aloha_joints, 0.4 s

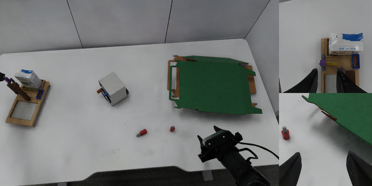R joints 17 42 -5 -36 5 19, 209 -256 119, 78 20 -59, 40 -89 23, 56. L joints 30 109 -98 -18 65 45, 434 458 192, 40 -11 -91, -22 -98 2, 22. Camera 12 -15 845, 45 -2 -89, -5 -100 0
[0.523, 1.911, -1.705, -0.313, 1.130, 0.780, 0.22, 0.291, 0.740, -0.091, -0.631, 0.089, 0.337, 0.56]

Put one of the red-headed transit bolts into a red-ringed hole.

[0.530, 1.899, -1.718, -0.298, 1.141, 0.761, 0.23, 0.220, 1.131, -0.128, -0.709, -0.241, 0.268, 0.44]
